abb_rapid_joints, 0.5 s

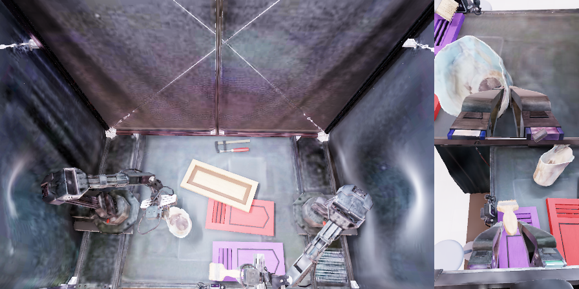R joints 52 4 25 -62 46 93, -254 -90 164, 5 76 -65, 100 -4 3, 27. L joints 25 -13 55 -47 60 135, -37 221 100, -60 -22 -77, -16 98 -15, 5. Camera -217 4 1241, 43 0 -90, 1 -100 1
T_ROB_R: MoveAbsJ [51.5,3.7,25.4,-62.0,45.9,92.5], vmax, fine, tool0;
T_ROB_R: g_MoveTo 26.8;
T_ROB_L: MoveAbsJ [25.2,-12.9,54.6,-46.5,60.3,135.1], vmax, fine, tool0;
T_ROB_L: g_MoveTo 5.4;

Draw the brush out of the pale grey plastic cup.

T_ROB_R: MoveAbsJ [52.6,4.7,26.2,-63.2,46.2,94.1], vmax, fine, tool0;
T_ROB_R: g_MoveTo 15.8;
T_ROB_L: g_MoveTo 2.7;
